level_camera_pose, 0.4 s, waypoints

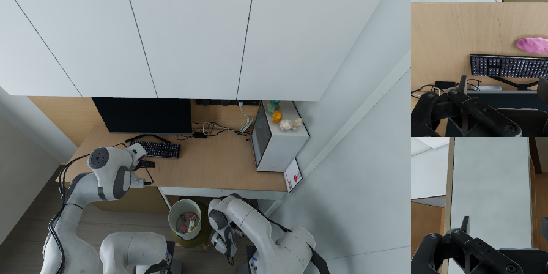R 249 1262 423, 51 -42 75, 3 88 47, 87. L -329 724 446, 4 88 47, -100 0 8, 87. Camera 1111, -1 75 66, 100 2 0
R562815356551458575503588547087 L418681362504588547400500508087

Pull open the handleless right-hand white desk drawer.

R563815366553457573503587549087
